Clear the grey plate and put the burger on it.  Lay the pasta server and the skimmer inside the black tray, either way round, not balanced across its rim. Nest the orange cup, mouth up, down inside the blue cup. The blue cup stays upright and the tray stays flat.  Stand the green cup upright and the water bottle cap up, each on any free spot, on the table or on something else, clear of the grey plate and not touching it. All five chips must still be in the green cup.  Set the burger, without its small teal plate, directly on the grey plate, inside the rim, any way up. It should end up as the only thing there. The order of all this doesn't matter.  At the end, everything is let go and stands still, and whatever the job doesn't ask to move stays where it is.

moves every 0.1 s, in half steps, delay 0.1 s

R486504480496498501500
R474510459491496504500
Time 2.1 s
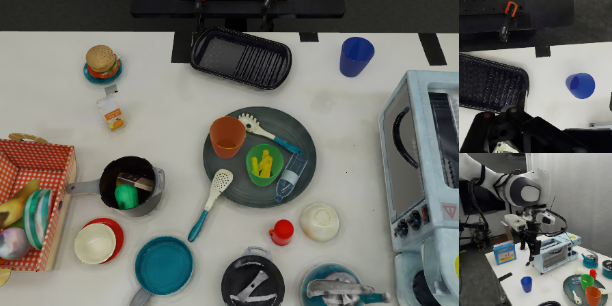C564 R544623424518596521598483492088e508529524

R450530428488494504493
R430550405488494504493
R413570385491496504489
R404580372492496503494
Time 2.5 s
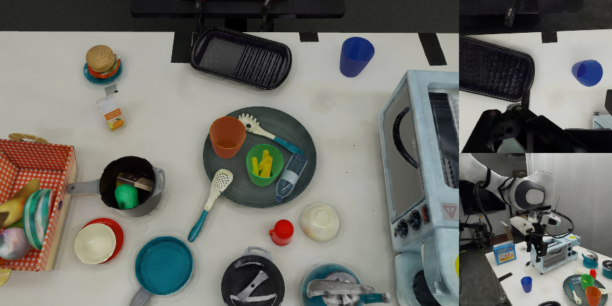C564 R537628414516598514599484495079e509528518

R401584364492494503490
R402586358492494503494
R401584357492494506490
R401584357492494506494
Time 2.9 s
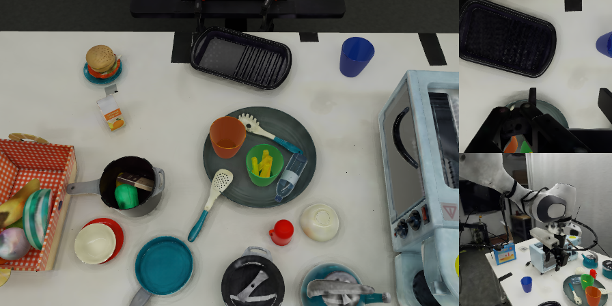C564 R524641397515598509599485497067e509527500

R404584357491496504490
R406584356489496502494
R409584354490498500490
R413584353489502498494
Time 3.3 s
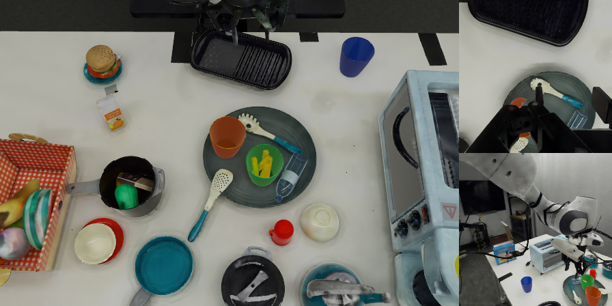C564 R510653378513599505599487498055e508531480

R417586355491502497490
R417588358489500498495
R427584376490498500493
R438580392492496498500
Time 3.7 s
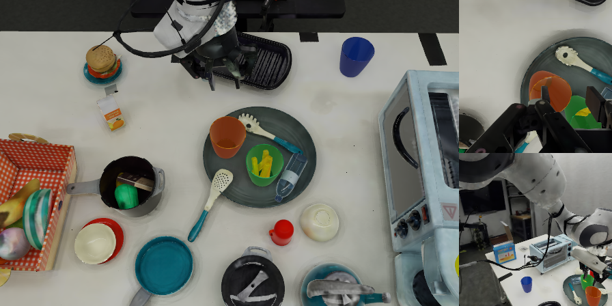C564 R498666361513599500599487498045e506539463

R460564421494496499500
R476548441494498499500
R487528470499498498500
R493516493502498499500
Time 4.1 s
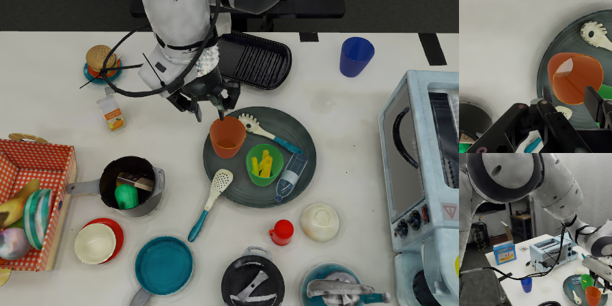C564 R494676353512599499599488499042e504546453

R493504497
R495496496
R495494496
R495494496
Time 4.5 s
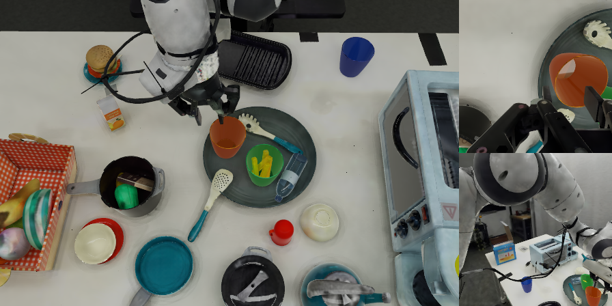C564 R494677353512599500599488499042e504547451

R495494496
R495494496
R495494496
R496496498
R497498499
hold
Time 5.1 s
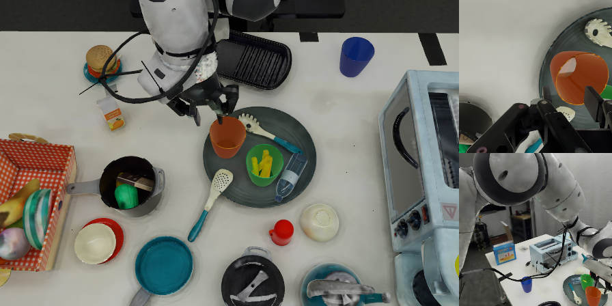C564 R493676353512599500599488499042e504547452

hold
hold
hold
hold
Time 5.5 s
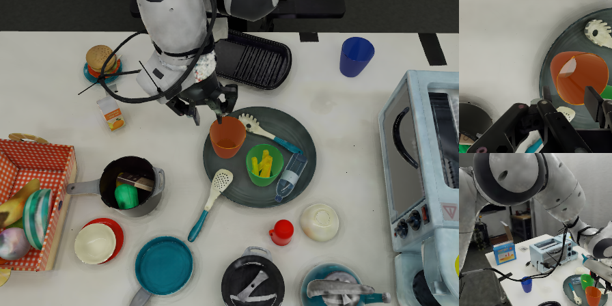C564 R493676353513599500599487499042e504547451

R500510493497500499500
R500520486494500499500
R500542483
R500562478493502500500
R499572481
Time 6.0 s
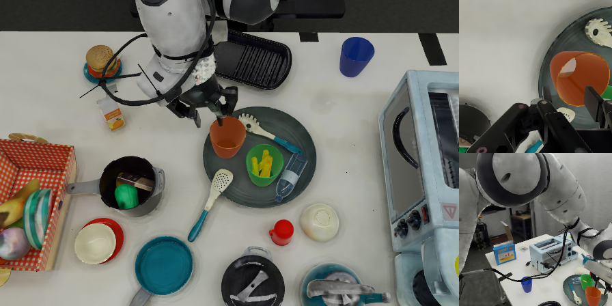C564 R493680352514599499599486499042e503549449

R499572484
R499556484
R499538484
R500518486
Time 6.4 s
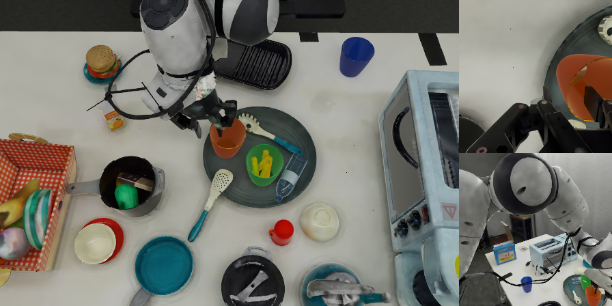C564 R493689352514599499599486499042e503553445

R500506486
R502504499498500501500
R501506509501498502500
R502506511502498503460
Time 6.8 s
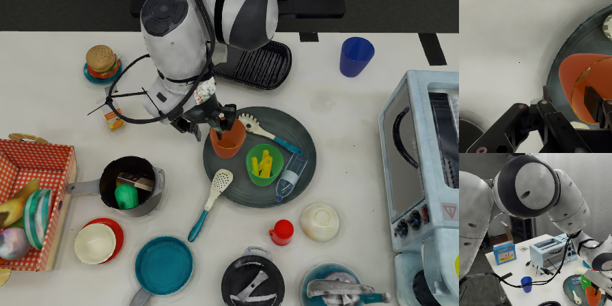C564 R493690352514599499599486499042e503554444

R502506511501498502460
R503504508501498502462
R502502506501498502471
R502500506501498502481
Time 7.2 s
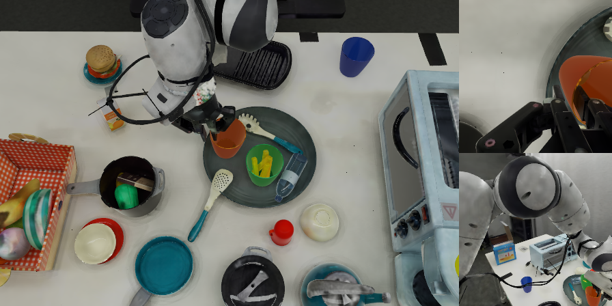C564 R493691352514599500599486499010e503554444

R502500506501498502490
R502500506501498502495
R501500504501500502495
R499500506501500502495
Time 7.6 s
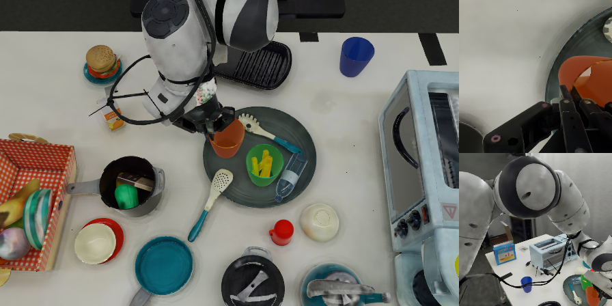C564 R493691352514599500599486500005e503554444

R499500506
R499500506
R499500506
R499500506
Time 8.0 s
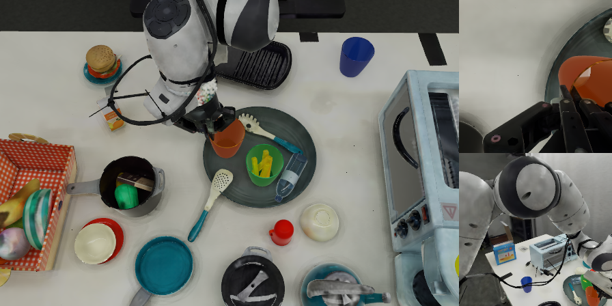C564 R493691352513599500599487500005e503554444

R500488517504502502495
R500476529508502502495
R499444530507502503495
R498412526
R497406517
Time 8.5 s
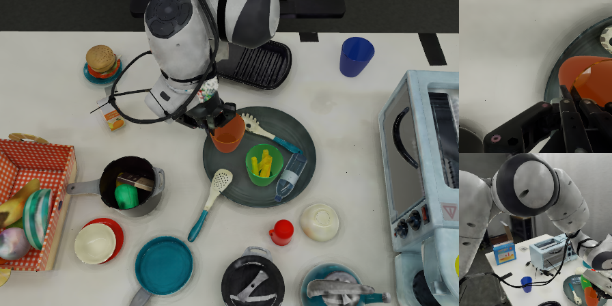C564 R493688355512599504599488500005e503552446

R499412513
R500436500494502499495
R502458489492502498495
R503476486494502499495
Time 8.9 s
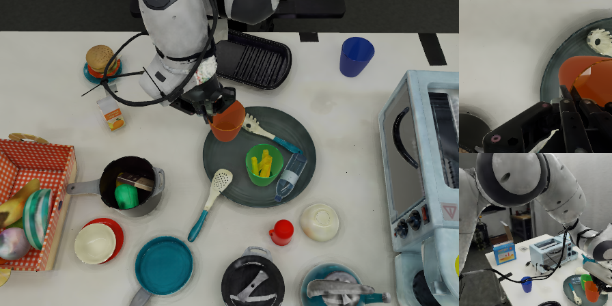C564 R493678356512599503599488500005e503547451

R502486489
R503488491
R503488491
R503488491
R503488491
R503488491
R503490491
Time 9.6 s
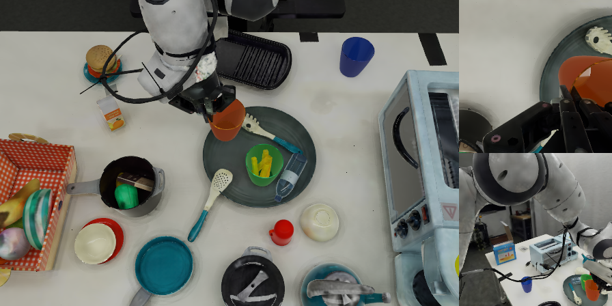C564 R493677355512599502599488500005e503547452

R503494493
R503498493
R502502496
R501502497
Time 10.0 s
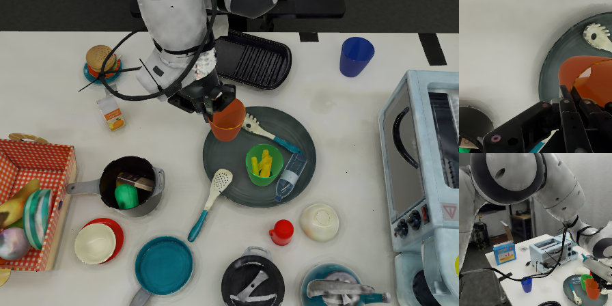C564 R493676354513599501599487499005e504546452

hold
hold
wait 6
R513504508498488501495
R525504519499478503495
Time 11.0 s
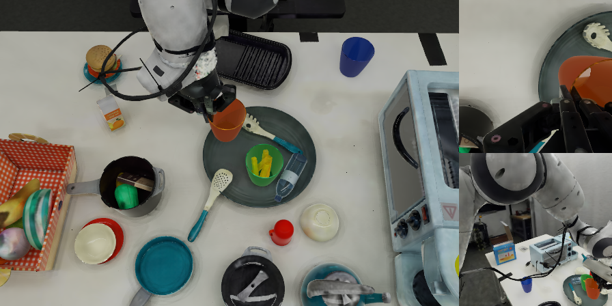C564 R493676354513599501599487500005e504546452

R562496540499464503495
R591488559501452502495
R621478584503440501495
R636468603503434501495
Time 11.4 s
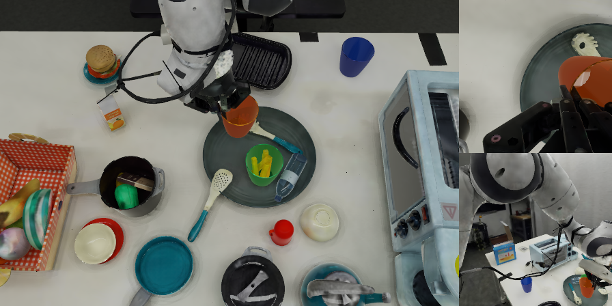C564 R505676358513599504597486519005e507544454

R640464615506430501495
R638462623506428501495
R633460622506426501495
R629460620504426502495
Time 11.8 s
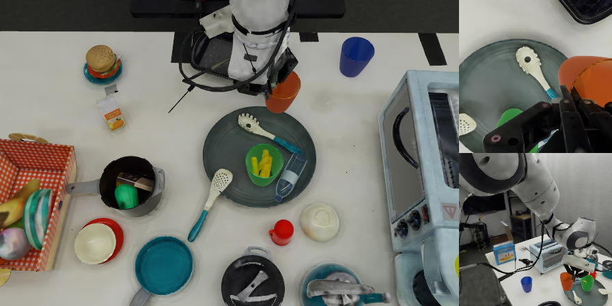C564 R529673371513599510584484551005e512539462

R625460615504426502495
R623462612502426503495
R623464607502426503495
R620464604502426503495
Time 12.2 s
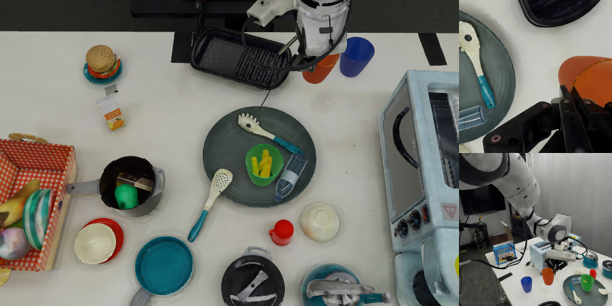C564 R551669385510598514560483578005e517536469

R620466593502428503495
R618466579499430503495
R599480563497440502495
R583492550497448502495
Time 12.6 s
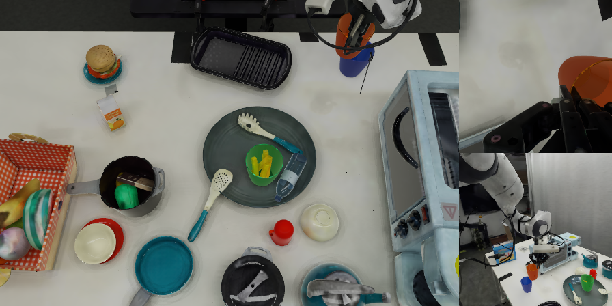C564 R573665398506598517530482594005e521534473

R550506526495464503495
R529516507494476502495
R506518501498490501495
R495518506504500502495
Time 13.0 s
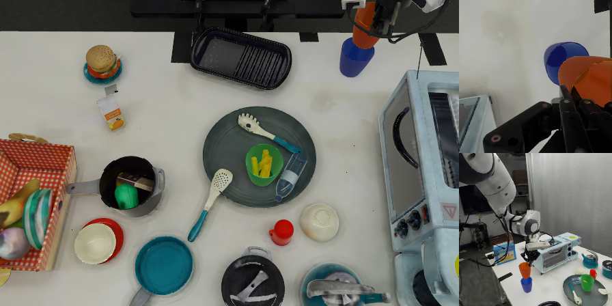C564 R581666402504599516517484597005e523534474

R492514506
R492508503
R493504500
R493502500
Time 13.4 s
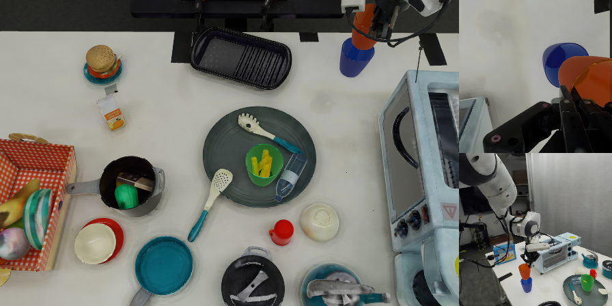C564 R580667403504598517517483597005e523535473

R492502498
R493502500
R496502501
hold
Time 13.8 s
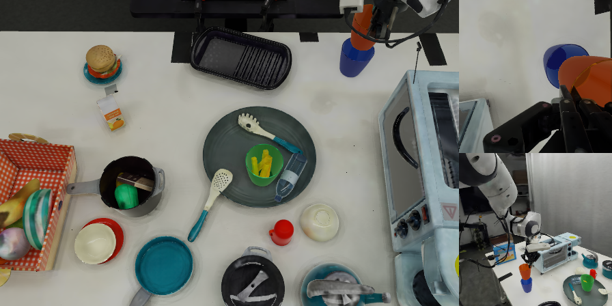C564 R580667402504598517518482597005e523535473

hold
hold
hold
hold
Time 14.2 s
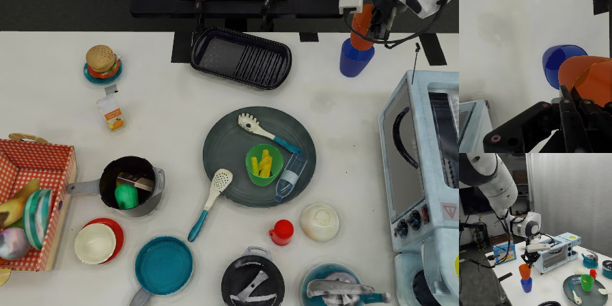C564 R580668403504598518518482597005e523535473

hold
R500516493497500502495
R502534489494500502495
R503566493
